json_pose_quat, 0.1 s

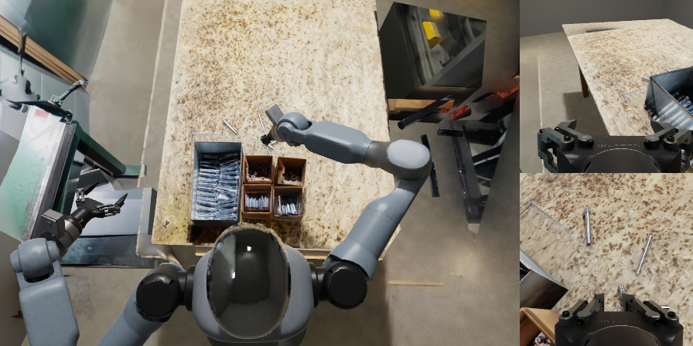R 551 -54 97, 29 28 -92, 60 -80 -5, 24. L 307 448 272, 77 -32 -56, -39 -92 -1, 103. Camera 21 -11 1248, 32 -2 -95, -3 -100 1
{"right": {"position": [0.551, -0.054, 0.097], "rotation": [0.088, -0.931, -0.303, -0.184], "gripper": 0.024}, "left": {"position": [0.307, 0.448, 0.272], "rotation": [0.088, 0.865, -0.179, 0.461], "gripper": 0.103}}

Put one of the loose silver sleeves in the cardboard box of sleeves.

{"right": {"position": [0.566, -0.066, 0.058], "rotation": [0.068, -0.916, -0.360, -0.164], "gripper": 0.025}}
